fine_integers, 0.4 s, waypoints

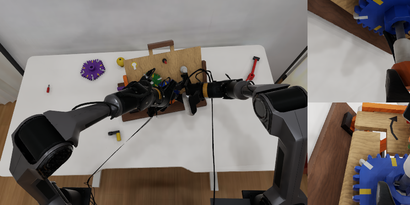R 394 -28 133, 19 88 -44, 60 25 76, 32. L 340 -22 179, 33 -40 -85, 60 -61 52, 25. Camera 14 -10 873, 41 6 -91, 2 -100 -6
39365,-2838,13255,-9554,-23349,-15420,3176,34035,-2222,17904,24270,9682,2275,2546

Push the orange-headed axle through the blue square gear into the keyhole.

39368,-2858,13279,-9554,-23330,-15432,0,35056,-2153,16966,24172,9733,2508,0
